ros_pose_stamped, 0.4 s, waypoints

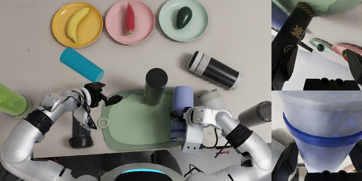R 226 -144 60, 16 17 -97, 10 98 19, 73. L 301 92 123, 35 -65 -68, 58 72 -38, 82. Camera 76 16 939, 27 0 -96, -1 -100 0
right_pose: {position: {x: 0.2264, y: -0.1436, z: 0.0600}, orientation: {x: 0.058, y: 0.991, z: 0.089, w: 0.077}}
right_gripper: {position: 0.0733}
left_pose: {position: {x: 0.3010, y: 0.0924, z: 0.1226}, orientation: {x: 0.236, y: 0.885, z: -0.292, w: 0.277}}
left_gripper: {position: 0.0816}

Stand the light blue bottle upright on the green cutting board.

right_pose: {position: {x: 0.2273, y: -0.1405, z: 0.0847}, orientation: {x: 0.056, y: 0.990, z: 0.095, w: 0.084}}
right_gripper: {position: 0.0324}
left_pose: {position: {x: 0.2546, y: 0.1641, z: 0.1099}, orientation: {x: 0.075, y: 0.981, z: -0.146, w: 0.107}}
left_gripper: {position: 0.0774}
